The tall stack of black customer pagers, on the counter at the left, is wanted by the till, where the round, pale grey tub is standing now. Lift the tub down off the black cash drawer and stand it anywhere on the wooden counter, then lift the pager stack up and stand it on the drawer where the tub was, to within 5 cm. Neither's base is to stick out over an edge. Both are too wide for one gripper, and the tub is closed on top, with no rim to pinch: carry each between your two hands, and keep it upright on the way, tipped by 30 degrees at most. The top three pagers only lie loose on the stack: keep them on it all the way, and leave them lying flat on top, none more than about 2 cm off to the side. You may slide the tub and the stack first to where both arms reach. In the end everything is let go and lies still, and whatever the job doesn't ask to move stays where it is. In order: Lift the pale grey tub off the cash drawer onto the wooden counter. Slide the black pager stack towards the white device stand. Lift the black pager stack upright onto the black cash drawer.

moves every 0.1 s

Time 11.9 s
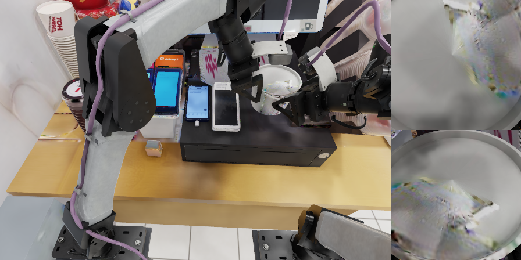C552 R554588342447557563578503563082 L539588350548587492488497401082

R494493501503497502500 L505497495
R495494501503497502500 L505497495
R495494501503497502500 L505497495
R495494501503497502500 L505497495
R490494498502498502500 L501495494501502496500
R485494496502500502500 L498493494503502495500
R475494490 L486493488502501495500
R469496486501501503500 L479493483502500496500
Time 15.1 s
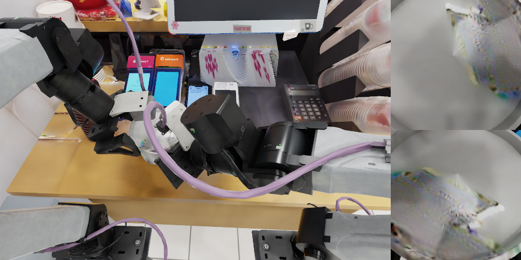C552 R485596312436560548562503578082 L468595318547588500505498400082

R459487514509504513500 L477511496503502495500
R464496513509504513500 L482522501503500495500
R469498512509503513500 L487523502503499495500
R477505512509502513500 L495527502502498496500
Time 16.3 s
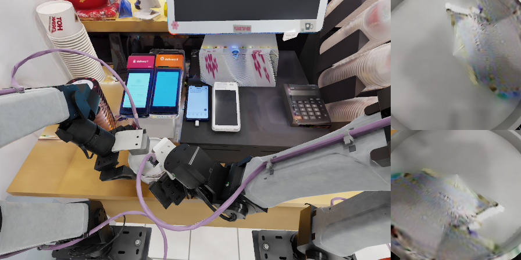C552 R478623312437561548562502578082 L461622318548588503505501400082

R492500511508502510500 L504516498498498496500
R492497511507502510500 L504512498498498497500
R493493511507502509500 L503509497497497497500
R493492510507502509500 L503505497497497497500
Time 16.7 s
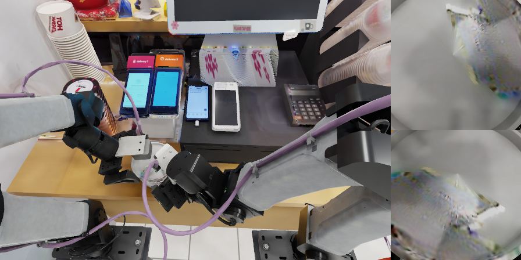C552 R478629312437561549562502578082 L462628318548588503504501400082

R494491510507502508500 L502503496497497497500
R495493509506502507500 L502503496496497497500
R496496508505502506500 L502503495496497497500
R497498507505501505500 L501504494496498497500
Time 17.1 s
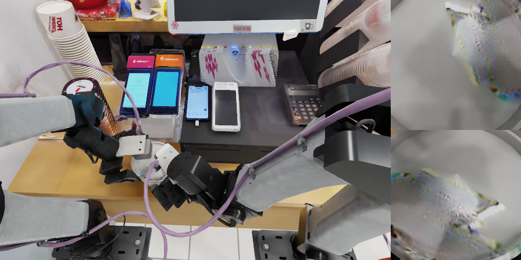C552 R478629313437559551563501577082 L461628319547588504505502400082

R498499506504501504500 L502503493496498497500
R498498505504500504500 L502503492495498497500
R499498504504500504500 L502502491495498497500
R499498505503500503500 L502502491495498497500
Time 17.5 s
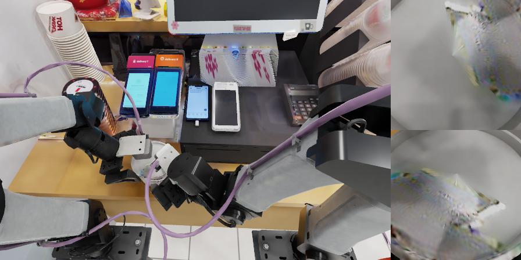C552 R477629313437558551564501577082 L461628319547588504505502400082

R499498505503500503500 L502502491495498497500
R499498504503500503500 L502502491495498497500
R499498504503500503500 L502502491495498497500
R499498504503500503500 L502502491495498497500
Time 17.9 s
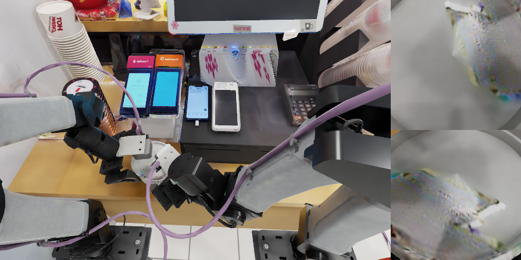C552 R477629313436557552564502577082 L461629319547588505505502400082

R499498504503500502500 L502502491495498497500
R499498504503500502500 L502502491495498497500
R499498504503500502500 L502502491495498497500
R499497504503500502500 L502502491495498497500
R499497504503500502500 L502502491495498497500
R499497504503500502500 L502502491495498497500
R502500500503500501507 L497501495496498500507
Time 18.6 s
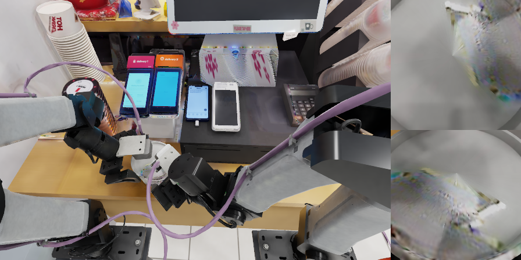C552 R477629313436557551563502577083 L461629319548588505505502400083

R505503496502501500507 L493500498496498503507
R511505493502501499505 L485501497496498507505
R518508493503503499500 L477501498497497511500
R522506493503504499500 L471499499497495515500
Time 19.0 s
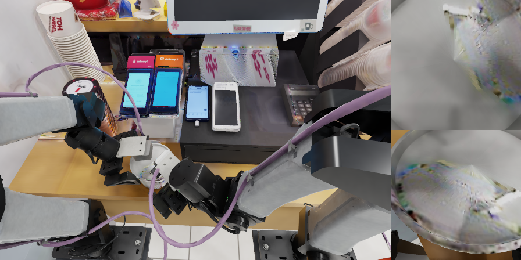C552 R477630308432556547559503581089 L461629319546589503504501400089

R526503497503506499500 L466497499497493518500
R528497505503509497500 L465488498496488516500
R529495511502511495500 L464480495495483514500
R529489513502512493500 L465465493494477509500
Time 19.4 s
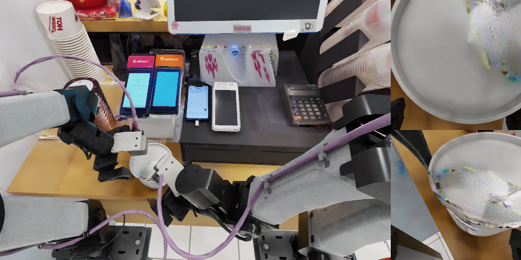C552 R477625304427552544554506584089 L456625321540591509512504401089

R530486514501512490500 L468455490494473505500
R526481517503512491500 L463462493492474505500
R520477521504511492500 L460475496490477505500
R521490521503511490500 L465490494489483504500
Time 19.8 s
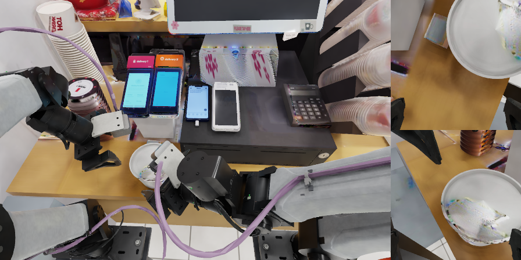C552 R476611303424548544554508584089 L448613325537591519532506406089

R516503523503510490500 L461495495489484505500
R510510524503509490500 L455493497490484506500
R504510526504508492500 L449490501491483507500
R500507528505508494500 L445491500491484507500
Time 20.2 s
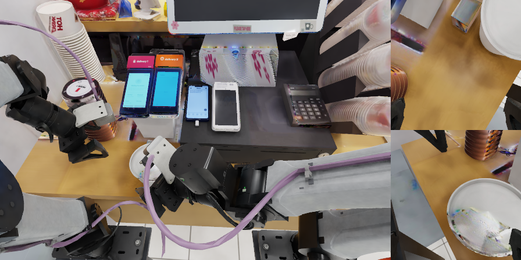C552 R473609304424550541551508586089 L437610329534591522547503412089

R497503529506508496500 L445493496491485507500
R495500530507508498500 L445494493490486507500
R493497531507508499500 L446494495491488506500
R493496532507508500500 L446494497491490506500
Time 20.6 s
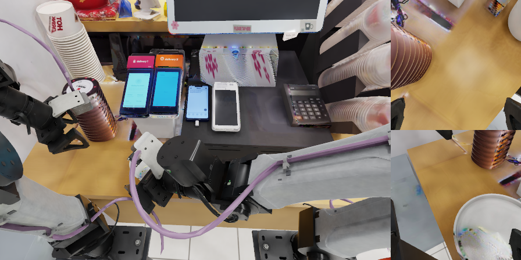C552 R467607305421547538547508588089 L423607334530592525558503418089

R493497532507508500500 L448495497491492505500
R493498533507507500500 L455498505491497503500
R492499533507507500500 L462500511492501502500
R493499534507508500500 L468502515493503501500
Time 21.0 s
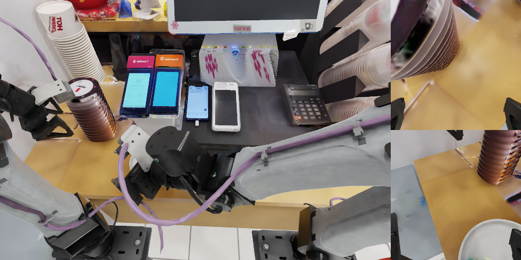C552 R459604308417542536543507590089 L411606343530592526559504420089

R493500533507508500500 L477504515494504500500
R496501533507508500500 L484504513494505499500
R498503533506509500500 L489504510494505499500
R501505532506509499500 L492504506494505499500
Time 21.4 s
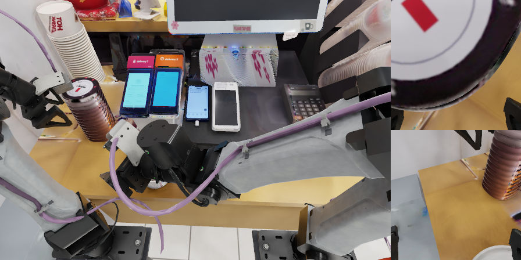C552 R454602310414538534539507592089 L408607352532591525555504416089

R503506531505510498500 L491504500494503499500
R505508531505511498500 L491504496494502500500
R506511531505511498500 L491504494493501500500
R506513531505511497500 L491504493493501501500
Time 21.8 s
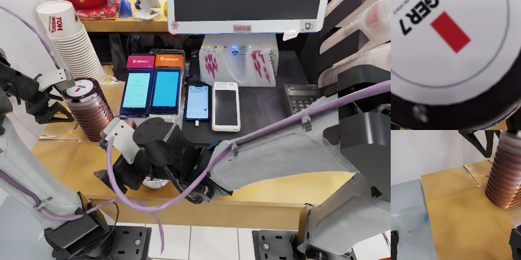C552 R450602311412535532536506593089 L408608357536590525550504414089

R507514532505511497500 L491504494493501501500
R507512532505512497500 L491505493493501501500
R507512532504512498500 L490505493493500501500
R508512531504512497500 L490505490493500501500
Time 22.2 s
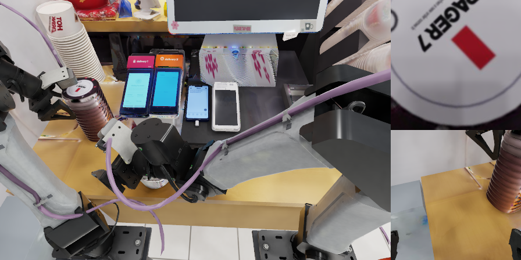C552 R448603312411533531534505594089 L408609360537590525548504412089

R511512530503512497500 L490504488492499501500
R513511529503513496500 L490503486492499501500
R514511529503513496500 L489502485492498501500
R515512529503513495500 L490503484492498502500
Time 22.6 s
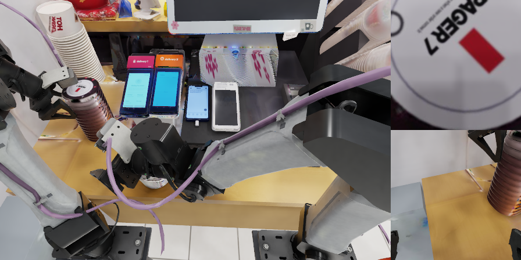C552 R447603313410532531534504594089 L408609360538589524547504412089

R515512529503513495500 L489502484493498502500
R513512525502512495500 L491503486493498502500
R511510518502510496500 L491503488494499502500
R508508512501508497500 L492503492496499502500
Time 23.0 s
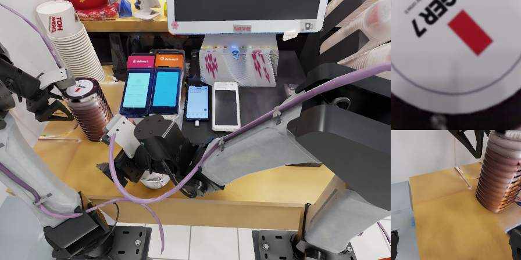C552 R449604317413533536539502592089 L407609358537590521548500412089

R507506509501506498500 L496502495
R505505506500504498500 L499501498
R504505502
R503504500
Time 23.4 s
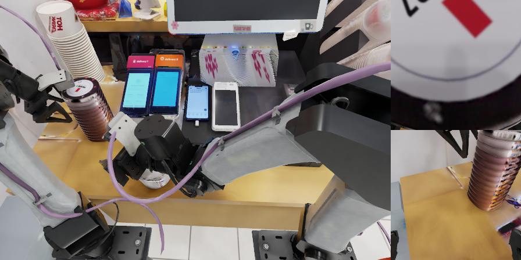C552 R450604320415533541544501590089 L406610356536591519548499412089

R502504498
R501504498
R501503498
R500502498
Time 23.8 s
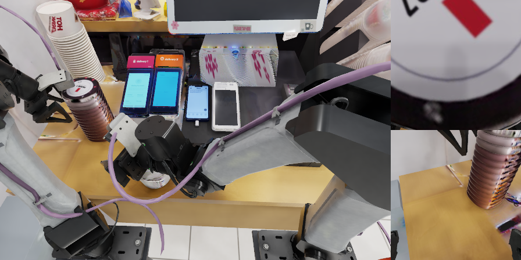C552 R451605320416534541544500590089 L406610356536591519548499412089

R500501498
hold
hold
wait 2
L504501507501507498500
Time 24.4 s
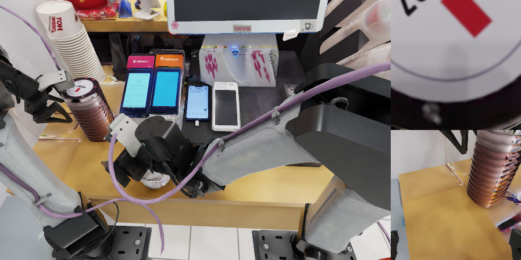C552 R451606320416535541544500590089 L406610356536591519548499412089

L506501512502512497500
L505501513502513496500
L508502512501515495500
L512500509501516494500
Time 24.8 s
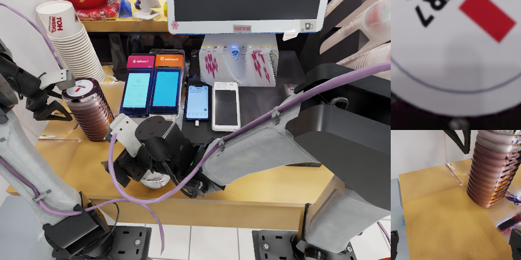C552 R451606320416535541544500590089 L406611360539591516537500407089

L512499508501516494500
L511499505500511494500
L511499503499511494500
L511499503499512494500
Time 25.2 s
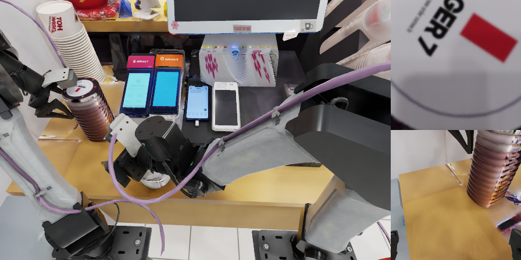C552 R451606320416535541544500590089 L408611362544589512526501403089

L510499503499511495500
L511499501499510496500
L512499501499508497500
L511499501499506497500
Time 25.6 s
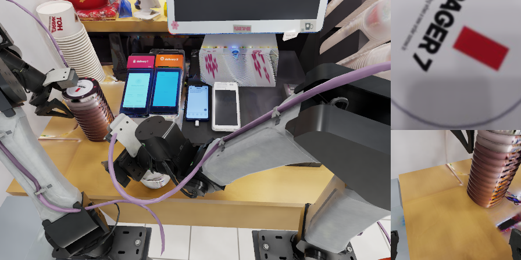C552 R451606320416535541544500590089 L409611363545589509517501402089

L510500501498503497500
L509500501498502496500
L508500501498501496500
L508500501498501496500
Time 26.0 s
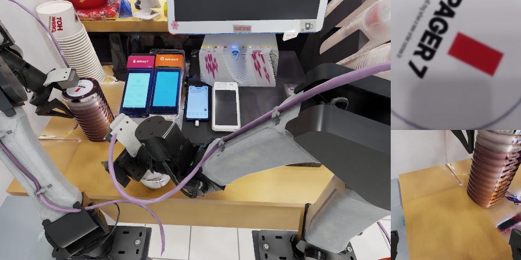C552 R451606320416535541544500590089 L409611363545589508516501401089

L508500501498501496500
L507500501498501497500
L506500501
L505499502
